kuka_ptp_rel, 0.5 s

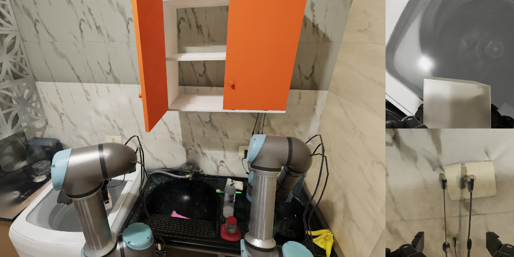R joints 87 -65 129 -244 -95 7, 623 -229 339, 99 -13 0, 13 98 11, 88. L joints 121 -91 128 -132 -91 84, 296 644 134, 7 3 -100, 79 60 8, 84. Camera -545 1 996, 90 14 -41, 15 -99 0

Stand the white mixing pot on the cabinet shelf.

R: PTP_REL {A1 -4.67, A2 15.43, A3 -7.24, A4 -4.93, A5 -12.16, A6 -0.96}
L: GRIP(43.4)
